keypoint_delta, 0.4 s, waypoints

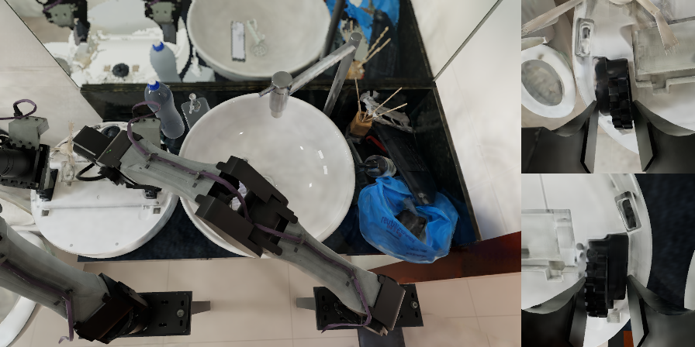R -245 719 272, -5 91 42, 100 5 1, 37. L -510 709 263, -2 94 34, 99 7 -13, 37. Camera 811, 2 93 37, 100 -2 0

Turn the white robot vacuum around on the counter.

R499500498538502502463498500 L499500504468498502540504493
